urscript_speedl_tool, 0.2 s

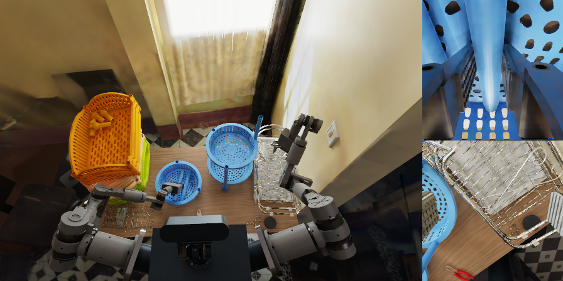R 344 1122 573, -1 100 -2, 74 0 -67, 81. L -246 1442 546, 10 87 49, -98 1 20, 20. Camera 1464, -2 86 52, 100 3 0

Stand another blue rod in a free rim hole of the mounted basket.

speedl(in_tool([0.000, 0.000, 0.000, 0.00, 0.00, 0.00]), a=5) # right
rq_move(0) # right
speedl(in_tool([-0.016, -0.003, -0.030, 0.00, 0.00, 0.00]), a=5) # left
rq_move(205) # left
